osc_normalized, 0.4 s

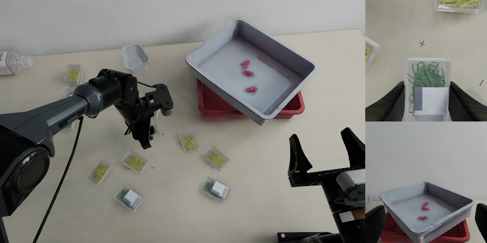R 189 -295 259, 100 3 3, 3 -100 0, 100. L 347 52 64, 2 -16 -99, -98 -21 1, 42. Camera -3 -4 721, 49 -6 -87, -11 -99 1

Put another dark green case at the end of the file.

[0.000, 0.000, 0.000, 0.000, 0.000, 0.000, -1.00, 0.000, 0.297, 0.007, 0.009, 0.013, 0.388, 1.00]
